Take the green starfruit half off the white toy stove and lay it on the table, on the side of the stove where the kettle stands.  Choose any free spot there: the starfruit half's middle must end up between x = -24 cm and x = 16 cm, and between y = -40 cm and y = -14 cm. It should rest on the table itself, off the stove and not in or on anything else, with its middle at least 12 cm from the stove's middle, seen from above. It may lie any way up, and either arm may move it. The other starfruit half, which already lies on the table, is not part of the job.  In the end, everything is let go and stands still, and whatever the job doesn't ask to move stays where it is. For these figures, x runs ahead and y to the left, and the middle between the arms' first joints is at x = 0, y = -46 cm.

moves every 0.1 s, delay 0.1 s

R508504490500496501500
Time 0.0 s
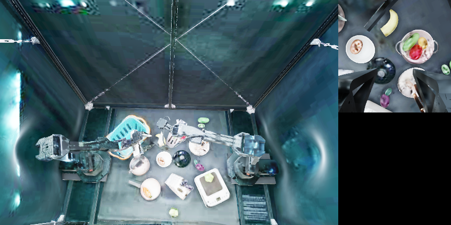C564 R509759339488597519447510416055 L480774340589537525472502596055

R517507479499492502500
R528508466498482506500
R534508455498474509500
R536511455497470510500
R535514457497470510500
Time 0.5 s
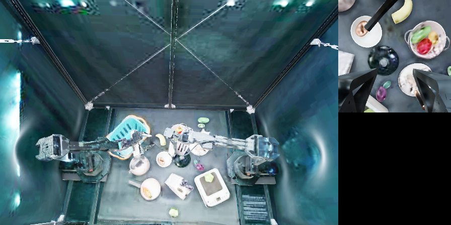C564 R520765328480597514467506406055 L480774340589537525472502596055

R534516463496470510500
R534518464496470510500
R536521465496471510500
R537523466496471509500
R542527466496472509500
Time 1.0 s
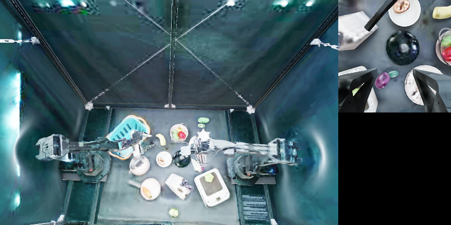C564 R536773312464593496514501401055 L480774340589537525472502596055

R545531466495474508500
R543532471496483505500
R539531477497492502500
R530526482498497500500
R524520485
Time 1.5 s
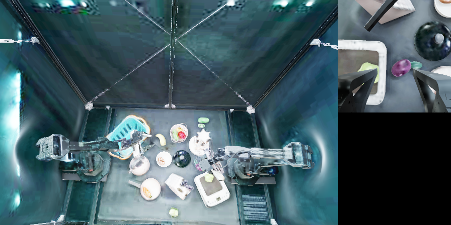C564 R554785300459589482542501409055 L480774340589537525472502596055

R513513491
R506507495
R502504497
R500502496
R500502497
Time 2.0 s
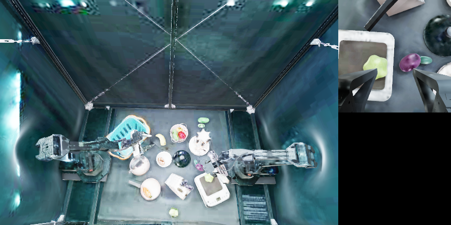C564 R559788298459589481544501410055 L480774340589537525472502596055

R500503497
R500502498
R500502498
hold
hold
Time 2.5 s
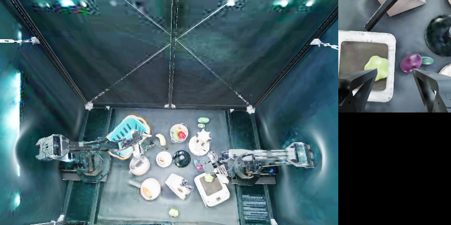C564 R559789297459589480544500410055 L480774340589537525472502596055

hold
hold
R505502490
R510505480
R511510478
R509514482
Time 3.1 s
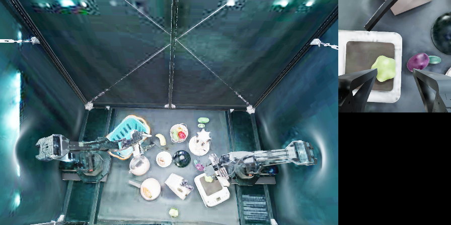C564 R561790293460590480543498410055 L480774340589537525472502596055

R504521492
R501527498
R500526501
R500521501
R500516501
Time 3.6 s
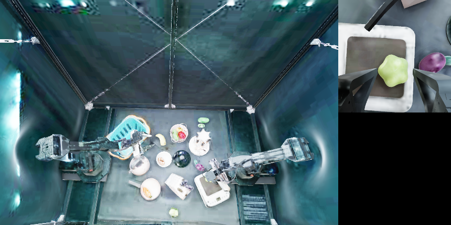C564 R563800289460589480543499410055 L480774340589537525472502596055

R500512501
R500506500
R500503500
R500501500500499500483
R500500500500499501483
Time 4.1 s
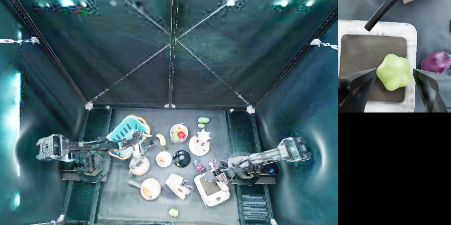C564 R563804289460589480543499410052 L480774340589537525472502596055

R500500501500500501489
R500500501501500500491
R501501501501500500491
R501500501500499500491
hold
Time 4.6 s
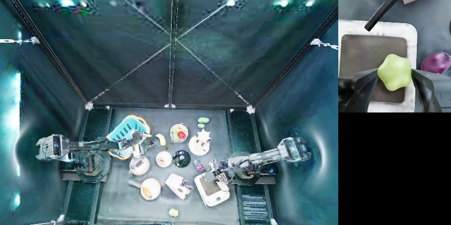C564 R562804289459589480543499410048 L480774340589537525472502596055

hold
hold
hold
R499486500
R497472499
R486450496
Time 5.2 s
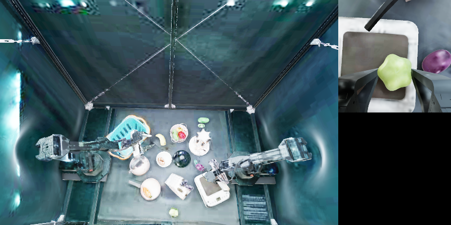C564 R564802289461590479543498410048 L480774340589537525472502596055

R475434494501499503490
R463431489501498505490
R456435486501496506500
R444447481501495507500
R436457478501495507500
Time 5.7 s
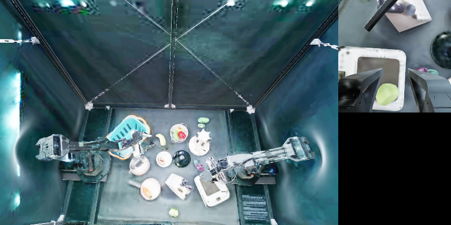C564 R552779287459589480545501411038 L480774340589537525472502596055

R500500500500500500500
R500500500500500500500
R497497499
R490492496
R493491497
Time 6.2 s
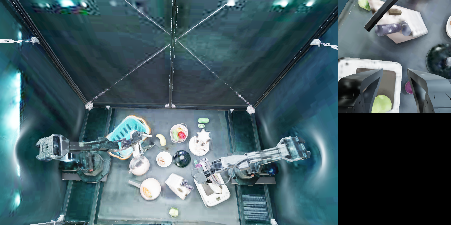C564 R546777285460590481546501411038 L480774340589537525472502596055

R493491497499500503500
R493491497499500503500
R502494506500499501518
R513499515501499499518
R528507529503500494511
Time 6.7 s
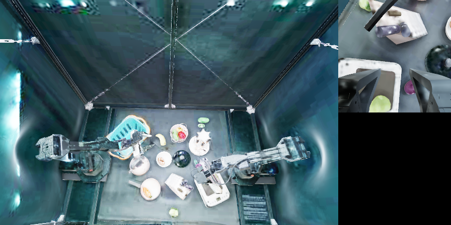C564 R546776286460590481547502412049 L480774340589537525472502596055

R540517539504500489500
R541521539504500488500
R538521534503500490500
R529518524501501494500
R523516518500501496500
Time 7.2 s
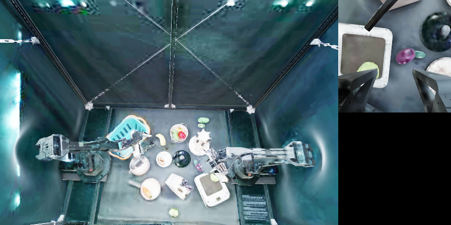C564 R560782301472595486548501412054 L480774340589537525472502596055

R514510509
R508506503
R505504499
R504503498
R504503498
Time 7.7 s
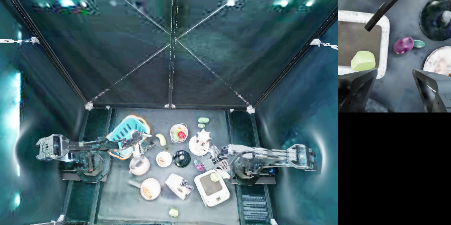C564 R564784305473595486547501412054 L480774340589537525472502596055

R503503499
R502503499
R502502500
hold
hold
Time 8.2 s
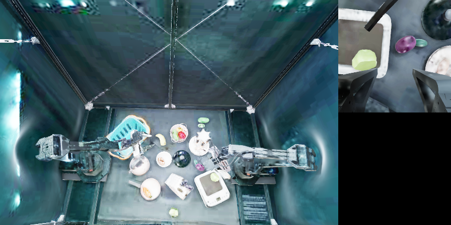C564 R565785304474596486547500412054 L480774340589537525472502596055

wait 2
R504501489499495502500
R507502477498490503500
R511505466496483506500
R512508460494479507500
R510512468495484506500
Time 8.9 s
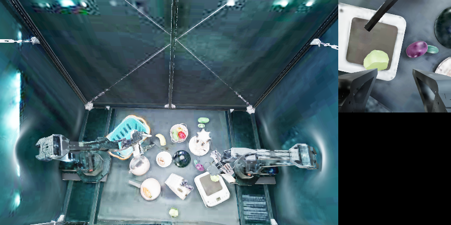C564 R568786297472594479559500419054 L480774340589537525472502596055

R507515477497490503500
R504522488498496501500
R501527494
R500527498
R500524499
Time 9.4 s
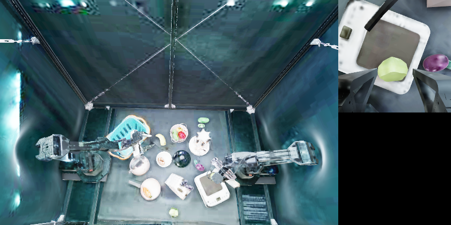C564 R570794289471591472569499427054 L480774340589537525472502596055

R500519498
R501516499
R501512498
R501510498
R501506498
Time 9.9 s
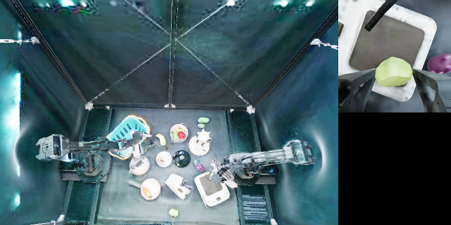C564 R570801290471591472568499427054 L480774340589537525472502596055

R501503498
R501502498500499500484
R502502499500499500484
R502502499500499500490
R502501499501499499492
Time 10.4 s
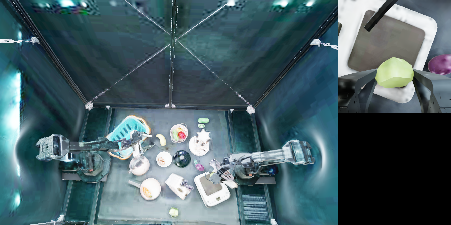C564 R570802289470591472568500427047 L480774340589537525472502596055

R501501499500499499493
R502501499500499499493
hold
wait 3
R501496499
R500492499
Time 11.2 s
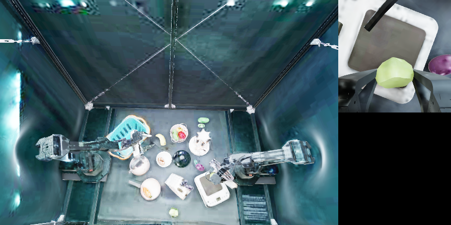C564 R570802289471591472569499427046 L480774340589537525472502596055

R499486499
R494479499
R492478500500501504490
R492480500500501504490
R492485500500501504490
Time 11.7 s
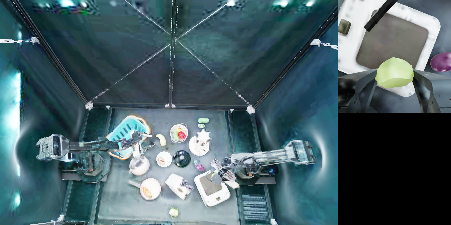C564 R572798289474592472569497428046 L480774340589537525472502596055

R492489500500500503504
R492491500500501503500
R492492500500501503490
R492493500500501503490
R492493500500501503504
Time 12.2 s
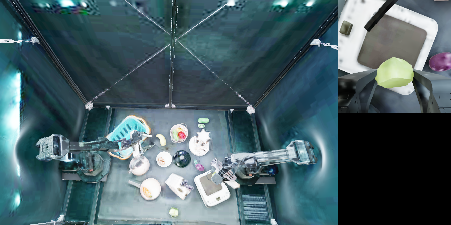C564 R572797289474592472569498428045 L480774340589537525472502596055

R494494500500501503500
R496496500
R498498500
R499499500500500501490
hold
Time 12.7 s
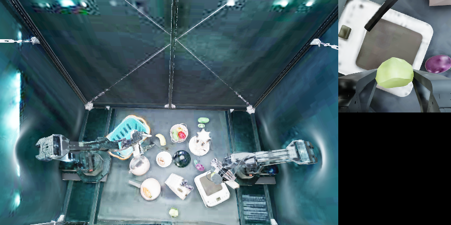C564 R570795289471592472569499427045 L480774340589537525472502596055

R500500500500500500504
hold
hold
R496487499
R492474498499500500490
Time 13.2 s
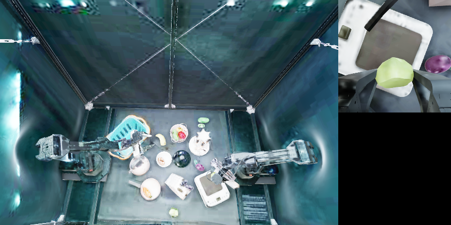C564 R570795289471592472569500427045 L480774340589537525472502596055

R482459495
R473449493500500500504
R462450489501501501500
R455456487501501502500
R447466484501501504500
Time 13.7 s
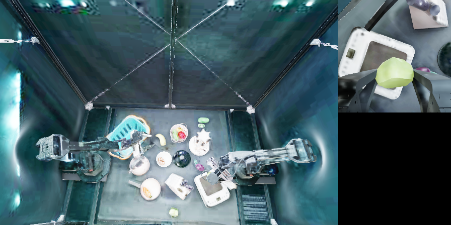C564 R558776286469591472567500426045 L480774340589537525472502596055

R441474484501502505500
R437484482501503506490
R435491482500504507490
R433496482500504508504
R432500482501504508500
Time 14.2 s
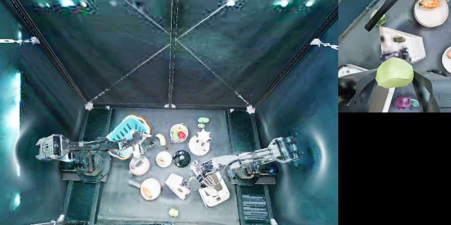C564 R531768278462589474564505423045 L480774340589537525472502596055

R433502482501504508500
R434504482500504508500
R434506482500504509500
R434506483500504509500
R434508482500504508500
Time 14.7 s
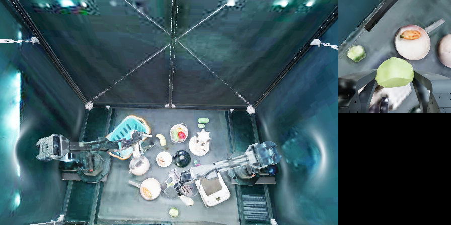C564 R502773270452585478558512419045 L480774340589537525472502596055

R435508483500503507500
R436511482500502506500
R437513483500502506500
R439516484500501505500
R442518484500500504490
